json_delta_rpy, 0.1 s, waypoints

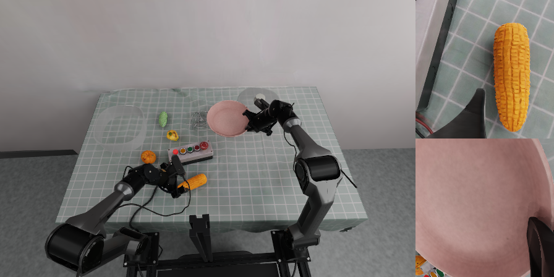R 427 -154 123, 28 38 -88, -48 -74 -47, 4. L 207 122 90, 22 -47 -85, -91 -42 0, 72. Camera -107 10 884, 54 1 -84, -2 -100 -2

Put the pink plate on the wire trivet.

{"right": {"position": {"x": 28.5, "y": 32.5, "z": 2.1}, "rotation": {"roll": -0.4, "pitch": -1.3, "yaw": 2.4}, "grip": 0.00}, "left": {"position": {"x": 0.0, "y": 0.0, "z": 0.4}, "rotation": {"roll": 0.0, "pitch": 0.0, "yaw": 0.1}}}
